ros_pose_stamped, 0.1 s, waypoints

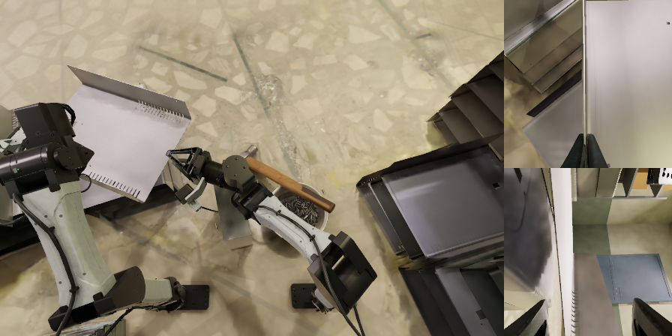R 337 184 317, 34 94 6, -5 -5 100, 56. L 298 427 367, 26 65 -72, 93 -37 0, 2. Camera 67 -17 881, 40 1 -92, -1 -100 -1
right_pose: {position: {x: 0.3374, y: 0.1844, z: 0.3171}, orientation: {x: 0.111, y: 0.675, z: 0.716, w: 0.136}}
right_gripper: {position: 0.0560}
left_pose: {position: {x: 0.2983, y: 0.4266, z: 0.3669}, orientation: {x: -0.767, y: -0.519, z: -0.313, w: 0.211}}
left_gripper: {position: 0.0022}

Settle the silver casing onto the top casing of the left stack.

right_pose: {position: {x: 0.3288, y: 0.1524, z: 0.2854}, orientation: {x: 0.136, y: 0.710, z: 0.681, w: 0.115}}
right_gripper: {position: 0.0561}
left_pose: {position: {x: 0.3131, y: 0.4322, z: 0.3956}, orientation: {x: -0.724, y: -0.546, z: -0.379, w: 0.185}}
left_gripper: {position: 0.0002}
